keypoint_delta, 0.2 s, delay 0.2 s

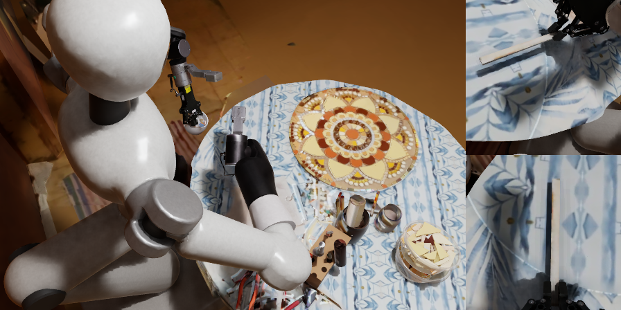R 11 1173 730, 3 88 47, 100 0 -6, 8. L -140 1168 873, 21 79 -58, -54 -40 -74, 5. Camera 1208, 0 85 53, 100 0 0

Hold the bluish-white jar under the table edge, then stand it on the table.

R539501463509499501494499502 L502452499503502503499498496
